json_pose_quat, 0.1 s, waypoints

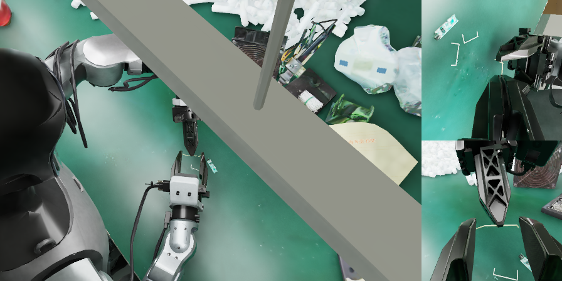R 237 8 71, 67 74 -5, 74 -67 -3, 38. L 245 18 77, -46 -69 -55, -36 -43 83, 0. Camera 126 -201 722, 23 31 -92, 80 -61 0
{"right": {"position": [0.237, 0.008, 0.071], "rotation": [0.290, -0.667, -0.282, -0.626], "gripper": 0.038}, "left": {"position": [0.245, 0.018, 0.077], "rotation": [0.456, 0.836, -0.280, -0.121], "gripper": 0.000}}

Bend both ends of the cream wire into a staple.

{"right": {"position": [0.237, 0.010, 0.067], "rotation": [0.292, -0.667, -0.282, -0.625], "gripper": 0.037}, "left": {"rotation": [0.457, 0.834, -0.287, -0.118]}}
